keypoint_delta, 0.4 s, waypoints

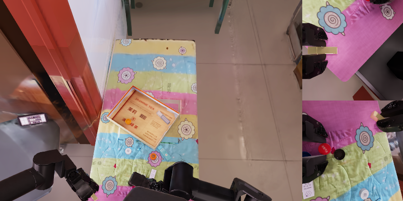R -61 1251 221, -46 87 20, 40 0 92, 29. L -273 1249 204, 23 94 -25, -73 0 -68, 17. Camera 1267, 0 88 48, 100 0 0

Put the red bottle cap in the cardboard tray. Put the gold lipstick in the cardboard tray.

R514456544511500525487500472 L516476528527501522497501504
